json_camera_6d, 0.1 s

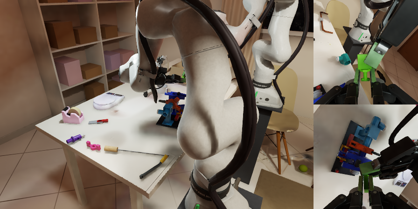R 157 -163 1084, -43 84 34, -89 -32 -33, 8. L 140 -131 1092, 94 6 35, 35 -6 -93, 17. Camera 642, -1 -88 -48
{"right": {"position": [0.157, -0.163, 1.084], "rotation": [0.169, 0.441, -0.881, -0.888, -0.320, -0.330], "gripper": 0.008}, "left": {"position": [0.140, -0.131, 1.092], "rotation": [0.035, -0.997, 0.075, 0.353, -0.058, -0.934], "gripper": 0.017}}

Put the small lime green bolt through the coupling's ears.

{"right": {"position": [0.157, -0.163, 1.084], "rotation": [0.169, 0.441, -0.881, -0.888, -0.320, -0.330], "gripper": 0.000}, "left": {"position": [0.140, -0.130, 1.092], "rotation": [0.035, -0.997, 0.075, 0.353, -0.058, -0.934], "gripper": 0.031}}
